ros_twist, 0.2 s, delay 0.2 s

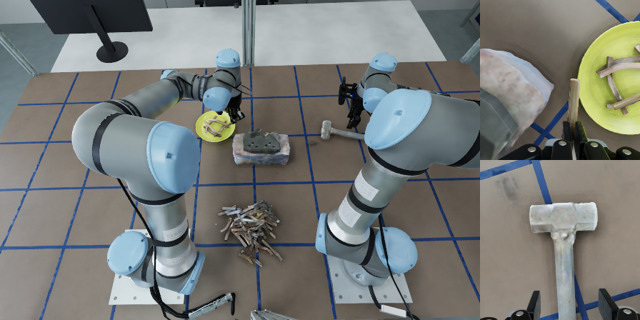R 545 -409 100, 0 -1 -100, 96 -27 0, 57. L 531 84 142, 0 0 -100, 81 58 0, 8. Camera -130 40 975, 49 2 -87, -1 -100 -3

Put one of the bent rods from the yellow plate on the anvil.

right_twist: {linear: {x: -0.001, y: 0.002, z: 0.002}, angular: {x: 0.00, y: 0.00, z: 0.00}}
right_gripper: {position: 0.058}
left_twist: {linear: {x: -0.160, y: -0.199, z: -0.016}, angular: {x: 0.00, y: 0.02, z: -1.24}}
left_gripper: {position: 0.000}
